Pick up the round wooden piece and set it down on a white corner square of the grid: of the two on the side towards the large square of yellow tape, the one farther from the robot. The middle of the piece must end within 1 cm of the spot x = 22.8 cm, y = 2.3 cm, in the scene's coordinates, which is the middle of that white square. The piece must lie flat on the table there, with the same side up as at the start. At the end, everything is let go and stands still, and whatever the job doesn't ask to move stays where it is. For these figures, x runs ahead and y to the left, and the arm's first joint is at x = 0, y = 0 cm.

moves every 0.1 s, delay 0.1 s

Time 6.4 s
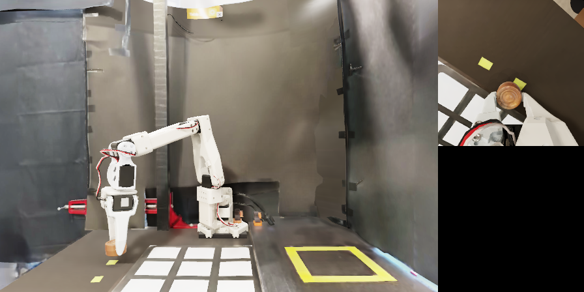C500 R457543370494600497442499582031

R527498486499488501490
R531499486499486500490
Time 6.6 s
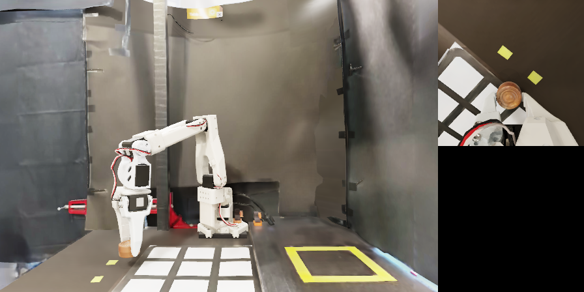C500 R462543367495600496434499575031

R528499487499488500490
R527499487499488500490
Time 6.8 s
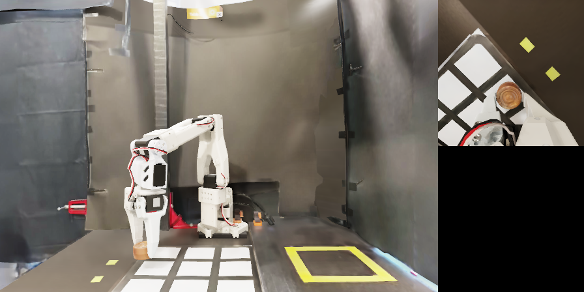C500 R469543365495600496426499568031

R531500485499486500490
R527500487500488500490
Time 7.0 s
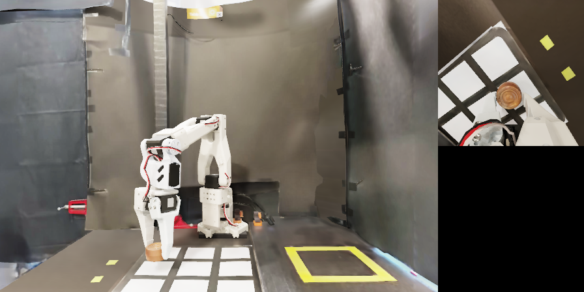C500 R474542362495600495420500560031

R526500488500487500490
R530500486499486500490
